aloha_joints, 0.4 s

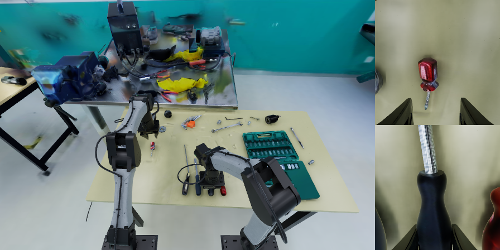R joints 30 95 54 -51 0 30, 225 -98 21, -3 -1 -100, 0 -100 1, 28. L joints -4 139 135 -85 1 -10, 471 194 87, 1 -2 -100, 10 -99 3, 43. Camera -113 -15 809, 68 2 -74, 1 -100 -3
[-0.067, 2.427, 2.359, -1.486, 0.024, -0.166, 0.44, 0.528, 1.659, 0.949, -0.892, -0.005, 0.522, 0.29]

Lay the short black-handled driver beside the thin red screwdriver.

[-0.055, 2.470, 2.350, -1.467, 0.005, -0.176, 0.45, 0.528, 1.659, 0.949, -0.892, -0.007, 0.522, 0.00]
